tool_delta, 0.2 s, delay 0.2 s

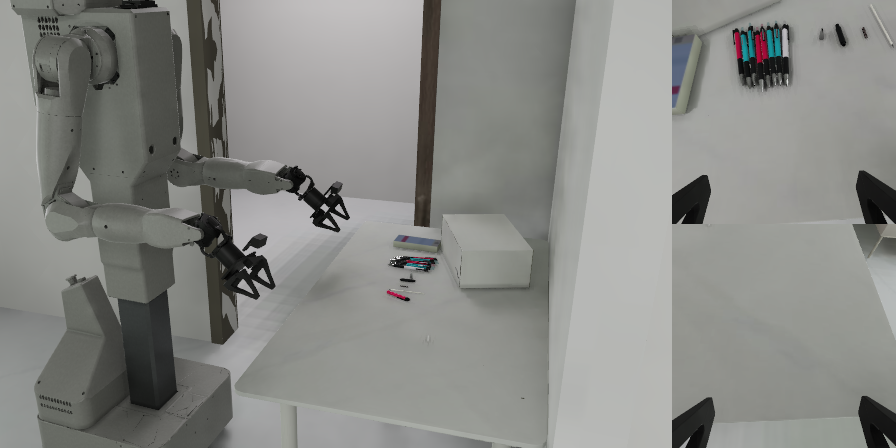R -182 720 1494, 71 61 -35, -35 -12 -93, 89. L 18 735 2025, 75 63 -20, -37 14 -92, 89. Base. Camera 869, 0 34 94, 100 0 0

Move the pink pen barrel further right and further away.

B518493500
